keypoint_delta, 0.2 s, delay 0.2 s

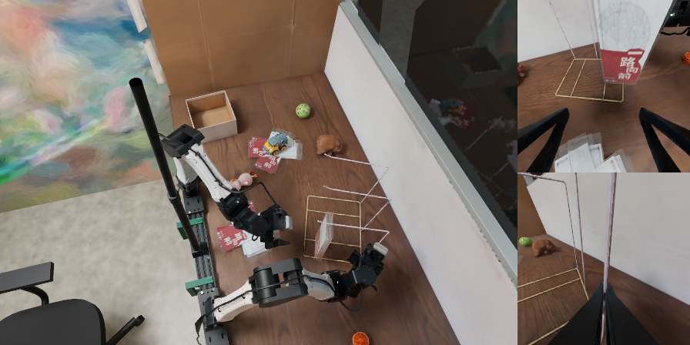R 384 1092 388, 60 16 78, 79 1 -61, 3. L 95 1095 449, 84 54 6, 0 11 -99, 91. Camera 1240, 0 85 52, 100 0 0

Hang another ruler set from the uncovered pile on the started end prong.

R500500500503500497496500503 L481481508476538511437559519
